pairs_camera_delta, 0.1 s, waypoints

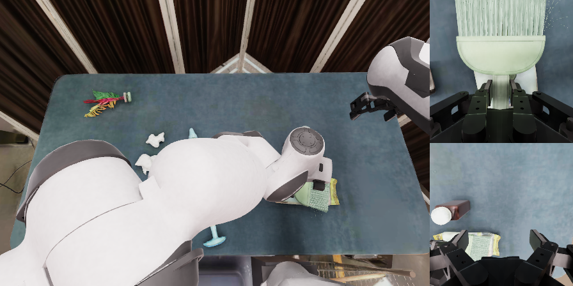R 420 -71 660, -1 37 93, 100 3 -1, 85. L 244 130 799, 16 41 90, -24 90 -37, 23. Camera 850, 0 -38 -93

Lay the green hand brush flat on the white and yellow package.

R: position x=+0 y=+0 z=+0 rotation rx=-0.1 ry=+0.3 rz=+0.0 grip=+1 | L: position x=+2 y=-1 z=+1 rotation rx=+0.0 ry=+0.2 rz=-0.3 grip=-23
